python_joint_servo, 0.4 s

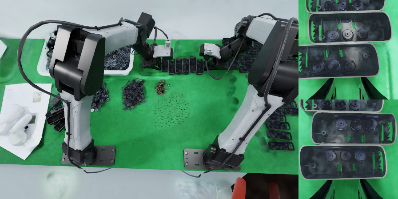R joints -14 126 91 -60 -29 -105, 397 -248 15, 4 49 -87, 100 -3 3, 27. L joints -24 129 94 -42 28 64, 399 -34 14, 0 -51 -86, -100 2 -1, 28. Camera 6 -18 604, 35 4 -93, 3 -100 -3
right.servo_j([-0.251, 2.204, 1.589, -1.055, -0.504, -1.827])
right.gripper.move(0.027)
left.servo_j([-0.423, 2.243, 1.640, -0.735, 0.483, 1.115])
left.gripper.move(0.028)

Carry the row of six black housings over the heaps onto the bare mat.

right.servo_j([-0.218, 2.160, 1.583, -1.097, -0.574, -1.826])
right.gripper.move(0.026)
left.servo_j([-0.453, 2.205, 1.653, -0.742, 0.519, 1.121])
left.gripper.move(0.027)
